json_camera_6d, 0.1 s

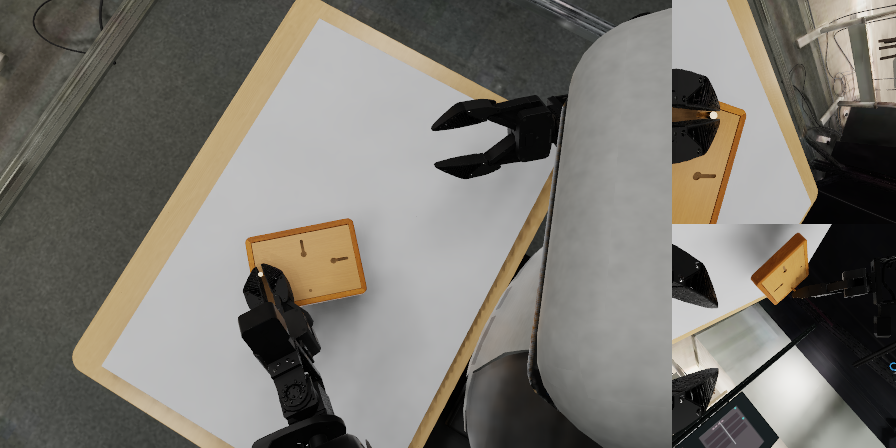R 151 -115 892, -98 19 3, -17 -77 -61, 60. L -113 73 905, -32 -62 71, 90 -44 2, 6. Camera 1025, 0 -19 -98
{"right": {"position": [0.151, -0.115, 0.892], "rotation": [0.092, 0.608, -0.788, -0.166, -0.771, -0.615], "gripper": 0.060}, "left": {"position": [-0.113, 0.073, 0.905], "rotation": [-0.304, -0.646, -0.700, 0.897, -0.441, 0.017], "gripper": 0.006}}

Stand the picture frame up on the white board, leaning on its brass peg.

{"right": {"position": [0.154, -0.092, 0.896], "rotation": [0.208, 0.686, -0.698, -0.170, -0.677, -0.716], "gripper": 0.060}, "left": {"position": [-0.101, 0.056, 0.890], "rotation": [-0.264, -0.661, -0.702, 0.926, -0.378, 0.008], "gripper": 0.000}}
